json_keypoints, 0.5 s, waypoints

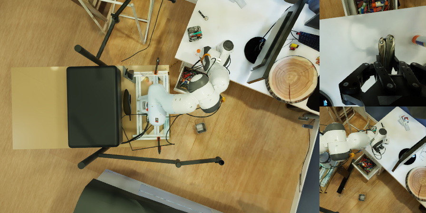R 419 360 66, -7 4 -100, -86 51 8, 32. Camera 49 -12 1982, -2 0 -100, 100 -3 -2
{"arm": {"points": [427.7, 355.6, 185.6, 441.3, 346.7, 63.9, 396.6, 373.2, 68.1]}}

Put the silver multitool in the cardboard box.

{"arm": {"points": [351.5, 193.7, 164.8, 342.1, 198.3, 44.8, 324.8, 207.6, 48.2]}}
